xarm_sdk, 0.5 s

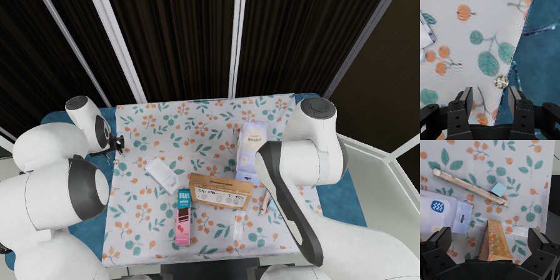R 322 -250 308, -4 -1 -100, -100 1 4, 85. L 529 363 91, -6 -2 -100, -27 96 0, 41. Camera 44 -15 1080, 46 -2 -89, -7 -100 -1
right.set_servo_cartesian([322.2, -250.3, 308.4, 177.8, -0.4, -90.6])
right.set_gripper_position(849)
left.set_servo_cartesian([529.4, 363.4, 91.1, -179.7, -3.9, -164.6])
left.set_gripper_position(405)

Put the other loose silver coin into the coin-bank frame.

left.set_servo_cartesian([519.2, 380.1, 59.1, -179.9, -0.1, -163.5])
